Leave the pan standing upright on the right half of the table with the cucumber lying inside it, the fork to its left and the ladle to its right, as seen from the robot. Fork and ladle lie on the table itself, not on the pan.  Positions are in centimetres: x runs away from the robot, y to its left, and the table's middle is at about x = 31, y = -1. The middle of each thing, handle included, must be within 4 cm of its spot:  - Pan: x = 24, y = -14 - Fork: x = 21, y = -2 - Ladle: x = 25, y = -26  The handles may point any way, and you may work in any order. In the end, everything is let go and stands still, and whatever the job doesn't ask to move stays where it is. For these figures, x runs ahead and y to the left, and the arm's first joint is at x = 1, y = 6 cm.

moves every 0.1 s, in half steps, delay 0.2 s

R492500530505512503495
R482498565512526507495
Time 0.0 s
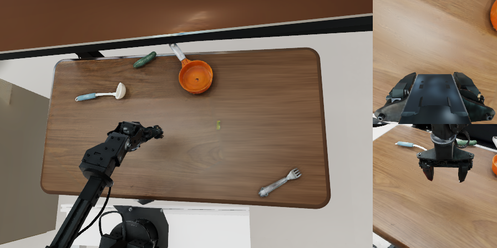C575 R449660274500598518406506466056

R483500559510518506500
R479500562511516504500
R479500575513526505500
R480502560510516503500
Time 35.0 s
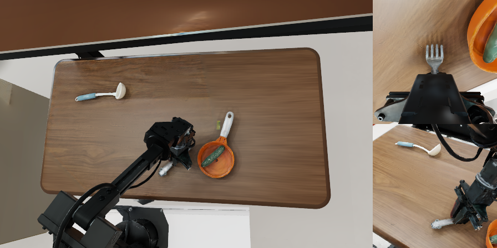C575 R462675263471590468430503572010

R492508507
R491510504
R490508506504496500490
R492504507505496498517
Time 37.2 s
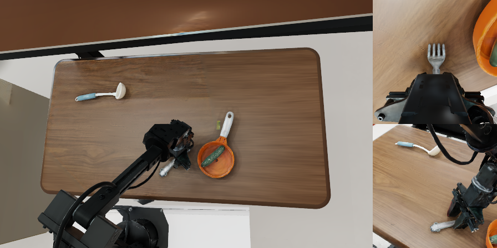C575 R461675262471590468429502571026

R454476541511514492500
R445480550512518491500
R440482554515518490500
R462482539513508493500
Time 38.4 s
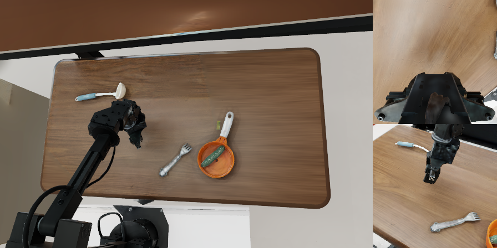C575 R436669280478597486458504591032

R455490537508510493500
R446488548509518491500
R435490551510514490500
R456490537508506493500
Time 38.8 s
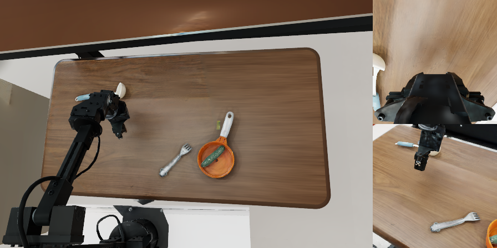C575 R426669287482598491471504596034

R457490536507508495500
R447488546508518490500
R434488548509516489500
R453490531506506494500
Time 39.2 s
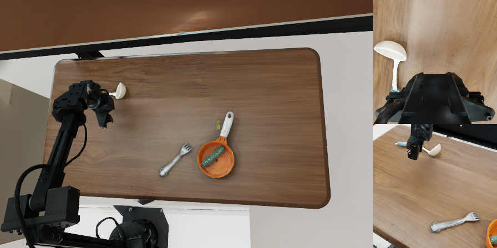C575 R417669295487599496483502598034

R461490524503506495500
R463488530504512493500
R458490530503508495500
R464490523503506495500
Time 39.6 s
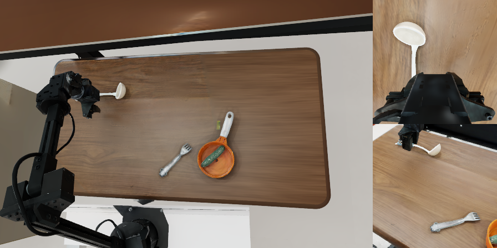C575 R408669302493600499493501600034

R470490520503506495500
R475488516502506497500
R480488512
R484490512503502499500
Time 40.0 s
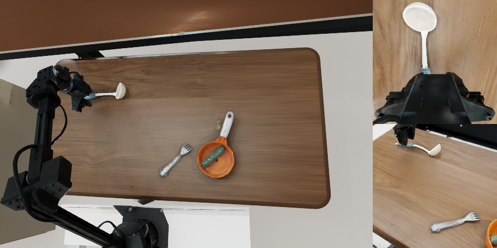C575 R403669305497600499498501600034

R484490512
R485492510504502497500
R483492509
R483490509503502499500
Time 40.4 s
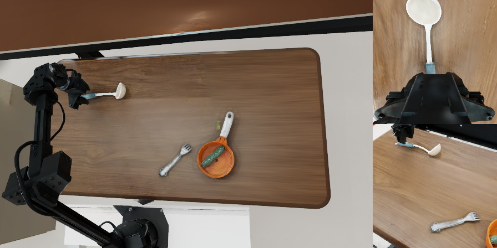C575 R400670308498600499502501600034

R490488506
R494486503
R496484503
R496484503
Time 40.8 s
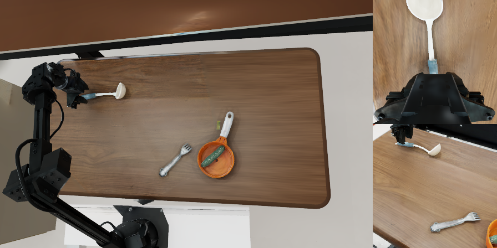C575 R399671308499600499504501600034

R496484503
R495484504
R495486504
R497492501
R497496501
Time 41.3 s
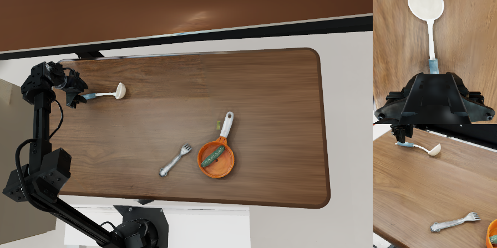C575 R398671309499600499503501600034

hold
hold
hold
hold
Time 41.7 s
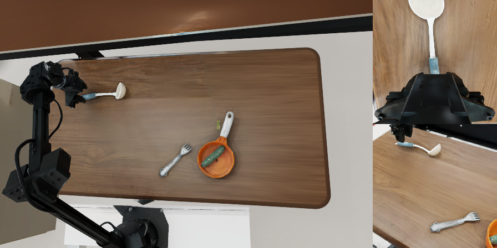C575 R398670309499600500503500600034

R501512498
R502524497
R500526496
R501524498
R502526497
R502526497
R500524496
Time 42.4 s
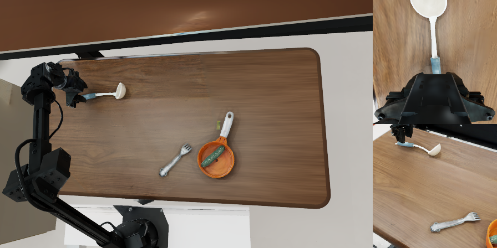C575 R398672309498600502503498600034

R500524496
R502522497
R502516497500500500465
R502512497500498500465
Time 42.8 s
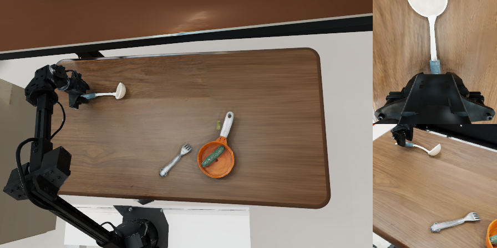C575 R398675309498600502503498600034

R499508497498498499480
R501508498500500500488
R501508498500500500488
R499508497500500500488
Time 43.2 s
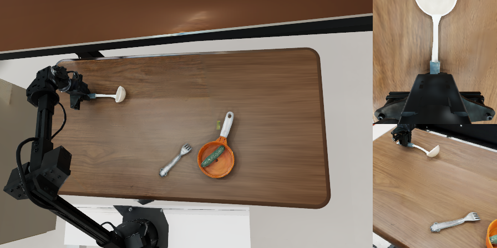C575 R398675309499600502503499600013

R501506498
R501506498
R502506497
R499504497
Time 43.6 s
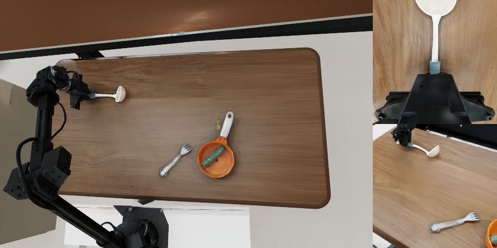C575 R398676309498600502503498600013

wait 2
R505478498498504499490
R509452496498506499490
R526442494500510500490
R541442496503514502490
R558450491502516501490
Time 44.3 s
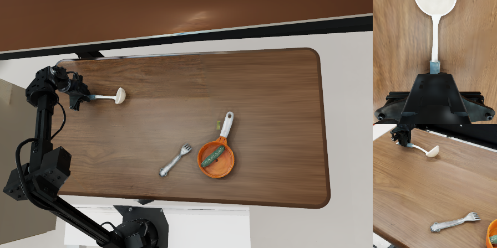C575 R398674308499600500505500600012

R573456492502520501490
R573462492502520501490
R574464491503518499490
R578470488502518501490
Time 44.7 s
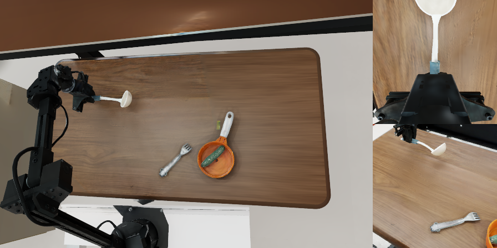C575 R408667305499600500513500599012

R581470490503520502490
R558476495504516500490
R556478494502514501490
R568478490502516501490
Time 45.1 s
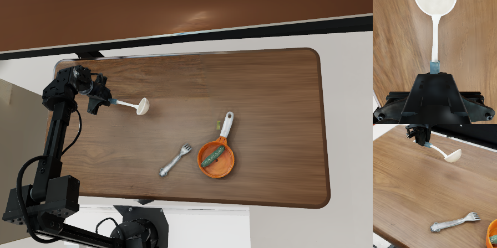C575 R421664301500600499525501597012

R582478488504520500490
R561480493504514500490
R558482494504514500490
R571482491504516500490
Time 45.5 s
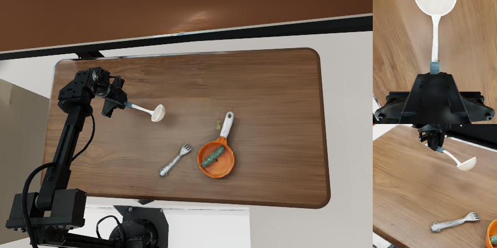C575 R433662298499600498534502594012

R584482489504520500490
R558484495504514500490
R556484494505514498490
R568484490505516498490
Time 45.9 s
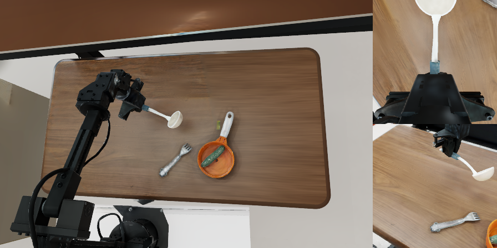C575 R443661296499600498542502591012

R584484485504520500490
R566486489504516500490
R563486489505516498490
R571488487504516497490
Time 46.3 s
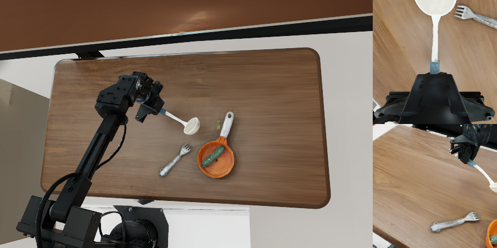C575 R456661293499600499551502586012

R582486484503520499490
R556486490503514499490
R556488490503514499490
R569488488503516499490
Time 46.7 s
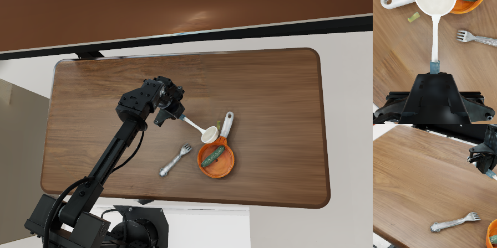C575 R467661290499600499559501581012

R584490485503520499490
R561488488503514499490
R560488487503514499490
R572488485501516498490
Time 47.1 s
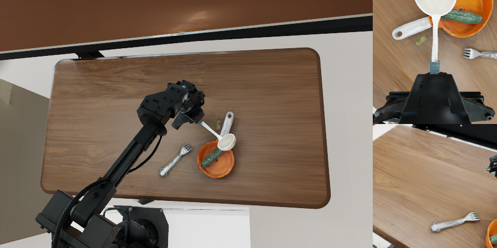C575 R478661288499600500566501575012

R586490481501520498490
R562490487501514498490
R560494487501514498490
R571500484503516499490
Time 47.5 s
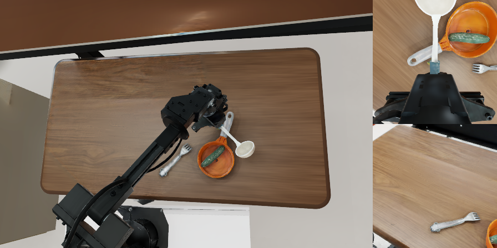C575 R490661285499600500573501569012

R581502478503518499490
R580510476500520500490
R572518481500518500490
R552512485500512500490
